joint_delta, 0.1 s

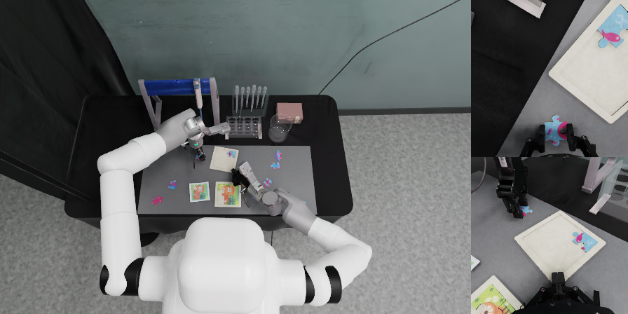R joints 22 42 -64 -101 44 11 -14, 426 -14 17, 65 60 -47, 67 -74 0, 0. L joints -90 16 122 -59 -70 57 -29, 497 142 15, 0 0 -100, -84 -55 0, 28. Camera 19 -30 1186, 38 1 -93, 4 -100 1

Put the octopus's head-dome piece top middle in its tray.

L485501514488515488478493
